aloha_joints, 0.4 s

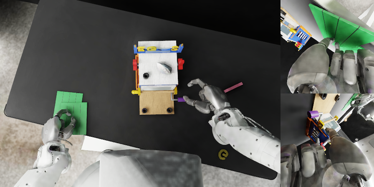R joints 100 -44 -57 93 -44 -44 11, 430 -105 108, 8 72 -69, -99 14 3, 40, tips -49 -71 199, -46 -120 200, -24 -78 96, -5 -82 91, 16 -87 80. L joints -30 -31 78 97 -107 -40 -16, 229 348 17, 55 -26 -79, 41 91 -2, 9, tips -40 86 192, -41 101 192, -25 77 99, -5 79 94, 14 83 85. Camera 245 48 1012, 15 4 -99, 24 -97 0
[-0.529, -0.533, 1.362, 1.688, -1.874, -0.694, -0.276, 0.10, -0.040, 0.086, 0.192, -0.041, 0.101, 0.192, -0.025, 0.077, 0.099, -0.005, 0.079, 0.094, 0.014, 0.083, 0.085, 1.747, -0.761, -0.992, 1.626, -0.773, -0.761, 0.199, 0.43, -0.049, -0.071, 0.199, -0.046, -0.120, 0.200, -0.024, -0.078, 0.096, -0.005, -0.082, 0.091, 0.016, -0.087, 0.080]

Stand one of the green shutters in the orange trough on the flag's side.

[-0.543, -0.528, 1.359, 1.696, -1.881, -0.697, -0.278, 0.11, -0.040, 0.086, 0.192, -0.041, 0.101, 0.192, -0.025, 0.077, 0.099, -0.005, 0.079, 0.094, 0.014, 0.083, 0.085, 1.747, -0.761, -0.992, 1.626, -0.773, -0.761, 0.199, 0.46, -0.049, -0.071, 0.199, -0.046, -0.120, 0.200, -0.024, -0.078, 0.096, -0.005, -0.082, 0.091, 0.016, -0.087, 0.080]
